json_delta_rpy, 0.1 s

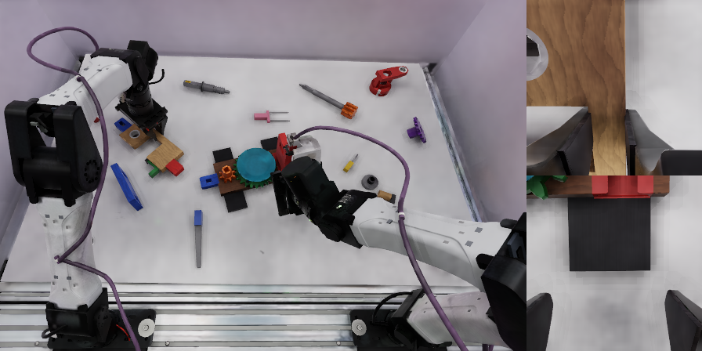R 287 -92 48, 68 20 -71, 28 -96 0, 62. L 469 272 29, 14 20 -97, 77 -64 -2, 18. Camera -2 3 704, 46 -3 -89, 0 -100 3

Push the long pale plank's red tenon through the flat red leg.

{"right": {"grip": 0.72}, "left": {"grip": 0.00}}
